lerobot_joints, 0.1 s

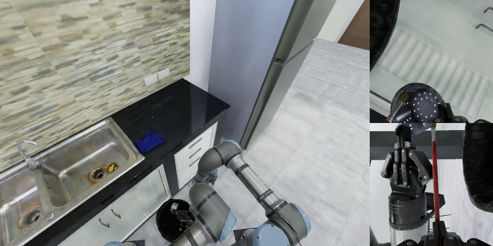R joints -66 -180 -80 -99 146 -90, 271 -82 -431, -85 53 0, -1 -1 -100, 5. L joints -148 -172 -96 -92 156 56, 263 88 -374, 57 82 0, -45 31 84, 6. Camera -53 5 872, 68 -3 -73, -8 -100 -3
{"right_j1.pos": -65.8, "right_j2.pos": -180.5, "right_j3.pos": -80.4, "right_j4.pos": -99.2, "right_j5.pos": 146.3, "right_j6.pos": -89.8, "right_grip.pos": 6, "left_j1.pos": -148.4, "left_j2.pos": -172.1, "left_j3.pos": -96.2, "left_j4.pos": -92.0, "left_j5.pos": 156.1, "left_j6.pos": 56.3, "left_grip.pos": 6}

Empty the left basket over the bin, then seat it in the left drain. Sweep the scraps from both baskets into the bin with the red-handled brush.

{"right_j1.pos": -67.3, "right_j2.pos": -180.0, "right_j3.pos": -82.5, "right_j4.pos": -97.6, "right_j5.pos": 144.9, "right_j6.pos": -89.8, "right_grip.pos": 0, "left_j1.pos": -148.2, "left_j2.pos": -170.5, "left_j3.pos": -99.2, "left_j4.pos": -84.5, "left_j5.pos": 156.2, "left_j6.pos": 61.9, "left_grip.pos": 0}
